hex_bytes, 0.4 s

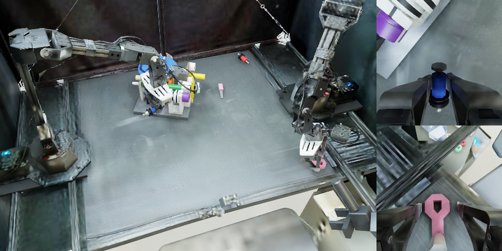R 429 847 601, 46 85 -27, -48 -2 -88, 55. L -114 766 769, 1 100 0, 54 -1 -84, 17. Camera 864, 0 74 67, 100 0 0

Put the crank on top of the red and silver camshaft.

7FD7F98068068008041719A3A5085E8057F5952FFF
